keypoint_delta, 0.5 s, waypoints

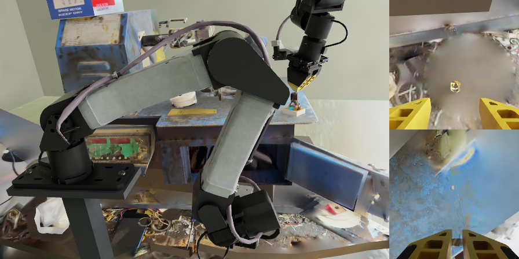R 258 251 817, -23 95 19, 75 4 66, 8. L 60 506 573, 24 63 74, 94 2 -33, 42. Camera 545, -4 40 92, 100 9 0

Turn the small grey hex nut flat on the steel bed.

R473493526548511473547510455 L501500500495499503503499499
